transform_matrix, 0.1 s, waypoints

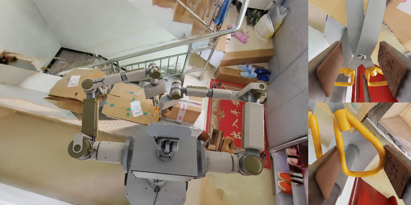R 363 -12 300, -7 10 -99, 53 -84 -12, 49. L 413 56 309, -26 -14 -95, 47 -88 0, 42. Camera -161 49 1360, 48 2 -88, 9 -100 2
right matrix: 0.843 0.533 -0.066 0.363 0.537 -0.837 0.103 -0.012 0.000 -0.123 -0.992 0.300; gripper: 0.049
left matrix: 0.844 0.468 -0.263 0.413 0.445 -0.884 -0.144 0.056 -0.300 0.004 -0.954 0.309; gripper: 0.042

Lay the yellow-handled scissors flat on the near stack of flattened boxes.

right matrix: 0.842 0.536 -0.068 0.362 0.540 -0.835 0.103 -0.012 -0.001 -0.123 -0.992 0.300; gripper: 0.007
left matrix: 0.841 0.473 -0.263 0.413 0.451 -0.881 -0.145 0.057 -0.300 0.003 -0.954 0.310; gripper: 0.031
